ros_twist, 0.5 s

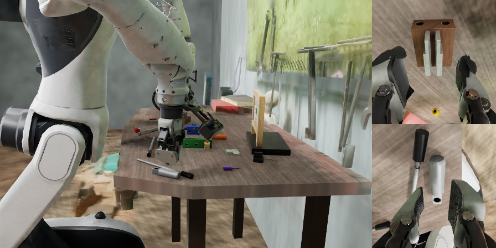R 260 -304 51, 0 0 -100, -54 -84 0, 28. L 344 300 67, 0 0 -100, -87 50 0, 50. Camera 214 -1083 336, 10 97 -24, 99 -11 0

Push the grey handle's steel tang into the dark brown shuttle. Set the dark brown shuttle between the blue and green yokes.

right_twist: {linear: {x: 0.000, y: 0.000, z: -0.020}, angular: {x: 0.00, y: 0.00, z: 0.01}}
right_gripper: {position: 0.029}
left_twist: {linear: {x: 0.000, y: 0.000, z: -0.019}, angular: {x: 0.00, y: 0.00, z: 0.00}}
left_gripper: {position: 0.044}
